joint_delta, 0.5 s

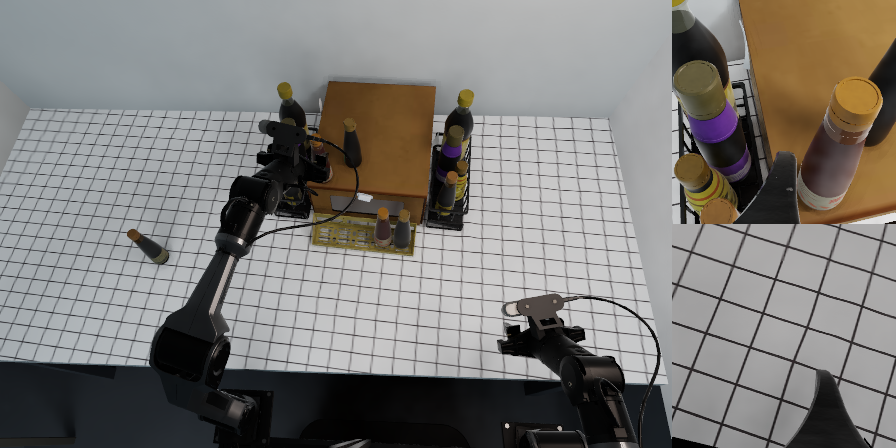R joints 7 48 -36 10 50 -12, 205 -251 178, 50 15 -85, 26 -96 -1, 50. L joints -15 97 -92 -4 35 3, 490 185 305, 79 -19 -59, -24 -97 0, 68. Camera -6 2 1029, 42 13 -90, 11 -99 -10

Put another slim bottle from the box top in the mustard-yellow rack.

L498563464502472499501
